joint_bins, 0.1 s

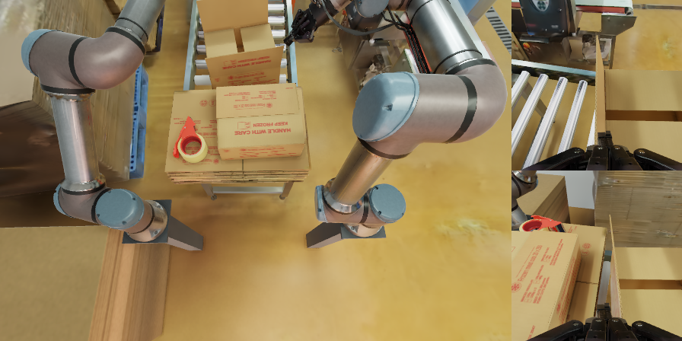R joints 86 -81 89 -89 -48 75, 540 -128 1169, -8 67 -74, 99 14 2, 1. L joints 74 -47 43 -102 -121 -118, 806 170 1174, 10 -56 -82, -99 -15 -2, 0. Camera -182 -2 1822, 36 -1 -93, -2 -100 0

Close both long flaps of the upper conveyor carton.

128 128 128 128 128 128 0 129 131 123 131 128 129 1
